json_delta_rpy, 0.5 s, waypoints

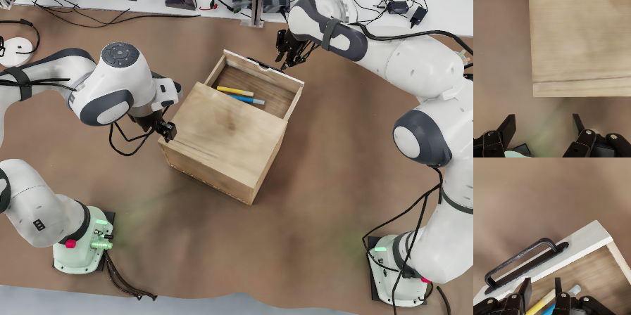R 578 -95 240, -7 26 -96, -82 -56 -9, 32. L 244 262 293, 1 0 -100, -37 -93 0, 70. Camera -174 1 1164, 39 3 -92, 9 -100 1

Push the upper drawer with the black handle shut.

{"right": {"position": {"x": 70.0, "y": 3.6, "z": -57.7}, "rotation": {"roll": -12.6, "pitch": -3.8, "yaw": 29.8}}, "left": {"position": {"x": -0.1, "y": 0.0, "z": 0.0}, "rotation": {"roll": 0.1, "pitch": 0.1, "yaw": 0.0}}}
